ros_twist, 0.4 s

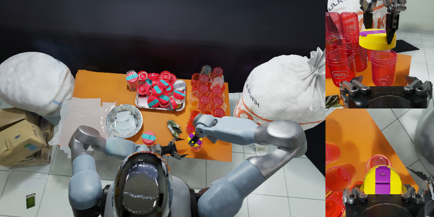R 359 -224 154, 4 4 -100, -79 62 0, 82. L 332 -183 78, 27 -90 -34, -96 -28 0, 95. Camera 2 -43 1387, 41 2 -91, 5 -100 0

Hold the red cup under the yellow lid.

right_twist: {linear: {x: -0.001, y: -0.005, z: -0.002}, angular: {x: -0.01, y: 0.03, z: 0.12}}
right_gripper: {position: 0.041}
left_twist: {linear: {x: 0.002, y: -0.004, z: -0.006}, angular: {x: 0.00, y: 0.00, z: 0.00}}
left_gripper: {position: 0.095}
